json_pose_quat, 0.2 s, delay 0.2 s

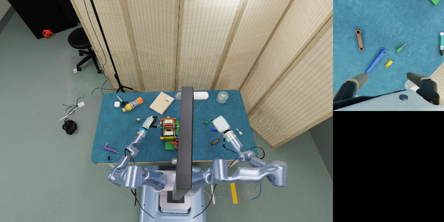R 367 -303 270, 33 -4 -94, 80 55 25, 65, tips -5 55 135, -4 138 143, -12 86 85, -30 86 81, -49 91 78. L 439 102 169, 4 -92 -40, 99 -1 12, 14, tips -8 76 133, -6 116 140, 5 86 85, 23 87 81, 41 93 78. Camera -154 43 1403, 49 1 -87, -1 -100 -1
{"right": {"position": [0.367, -0.303, 0.270], "rotation": [0.155, 0.471, 0.866, 0.063], "gripper": 0.065, "thumb": [-0.005, 0.055, 0.135], "index": [-0.004, 0.138, 0.143], "middle": [-0.012, 0.086, 0.085], "ring": [-0.030, 0.086, 0.081], "little": [-0.049, 0.091, 0.078]}, "left": {"position": [0.439, 0.102, 0.169], "rotation": [0.420, 0.617, 0.564, -0.352], "gripper": 0.014, "thumb": [-0.008, 0.076, 0.133], "index": [-0.006, 0.116, 0.140], "middle": [0.005, 0.086, 0.085], "ring": [0.023, 0.087, 0.081], "little": [0.041, 0.093, 0.078]}}

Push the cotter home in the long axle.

{"right": {"gripper": 0.070, "thumb": [-0.006, 0.055, 0.135]}, "left": {"position": [0.431, 0.094, 0.161], "rotation": [0.452, 0.588, 0.550, -0.384], "gripper": 0.000, "thumb": [-0.008, 0.075, 0.133]}}
